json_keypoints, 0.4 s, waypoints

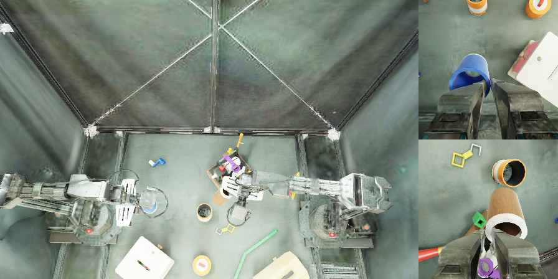R 78 -80 194, 8 26 -96, 21 94 27, 7. L 1 253 237, -1 -29 -96, -100 0 1, 4. Camera -229 12 1245, 45 0 -89, 2 -100 1
{"right": {"points": [68.5, -111.3, 309.5, 75.0, -93.2, 190.3, 80.8, -67.4, 197.7]}, "left": {"points": [1.5, 288.2, 352.1, -11.2, 253.2, 237.4, 12.9, 253.3, 237.2]}}

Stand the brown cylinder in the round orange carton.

{"right": {"points": [6.5, -56.5, 284.5, 37.0, -37.0, 169.7, 38.9, -17.8, 175.2]}, "left": {"points": [1.6, 288.3, 351.9, -9.1, 253.3, 237.2, 10.9, 253.3, 237.1]}}
